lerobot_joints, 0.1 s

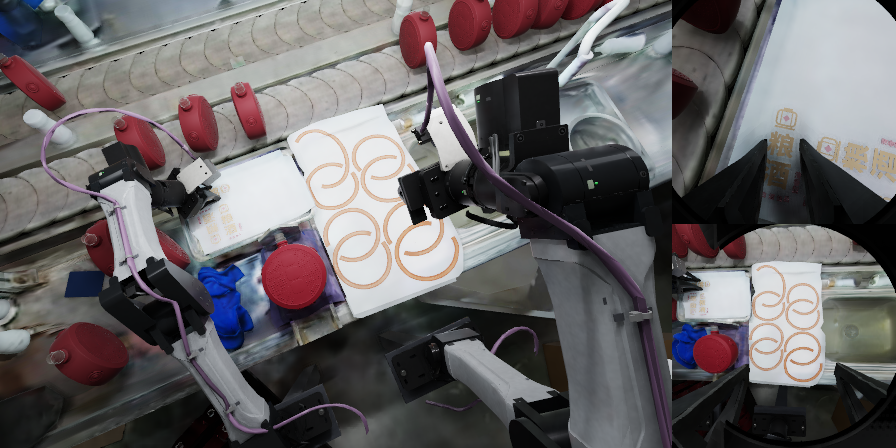R joints -12 75 91 -78 -7 -12, 282 -217 325, 47 2 -88, 3 -100 -1, 90. L joints 8 155 142 -70 33 80, 542 163 58, 16 -53 -83, -96 -28 -1, 33. Camera 151 -3 764, 27 -11 -96, -39 -92 0
{"right_j1.pos": -11.9, "right_j2.pos": 75.2, "right_j3.pos": 90.7, "right_j4.pos": -78.0, "right_j5.pos": -6.9, "right_j6.pos": -11.9, "right_grip.pos": 100, "left_j1.pos": 8.0, "left_j2.pos": 155.3, "left_j3.pos": 141.7, "left_j4.pos": -70.4, "left_j5.pos": 33.3, "left_j6.pos": 80.3, "left_grip.pos": 37}

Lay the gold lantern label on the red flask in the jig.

{"right_j1.pos": -11.9, "right_j2.pos": 75.2, "right_j3.pos": 90.7, "right_j4.pos": -78.0, "right_j5.pos": -6.9, "right_j6.pos": -11.9, "right_grip.pos": 100, "left_j1.pos": 8.0, "left_j2.pos": 155.7, "left_j3.pos": 142.3, "left_j4.pos": -70.9, "left_j5.pos": 32.2, "left_j6.pos": 80.7, "left_grip.pos": 34}
